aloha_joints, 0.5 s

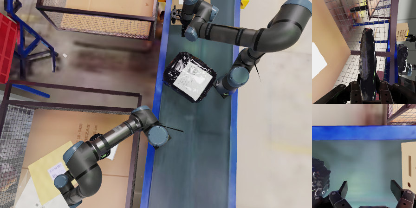R joints -68 -92 -116 -62 90 -26, 475 -256 532, -1 0 -100, 74 -67 0, 88. L joints 0 -152 -75 -113 81 86, 172 740 296, 16 -92 -35, 6 -35 94, 30. Camera 14 310 1662, 14 -10 -99, -59 -81 0
[0.005, -2.645, -1.302, -1.970, 1.417, 1.504, 0.35, -1.183, -1.610, -2.032, -1.082, 1.569, -0.454, 1.00]

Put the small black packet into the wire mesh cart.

[0.063, -2.920, -1.225, -1.755, 1.444, 1.513, 0.00, -1.183, -1.610, -2.032, -1.081, 1.569, -0.454, 1.00]
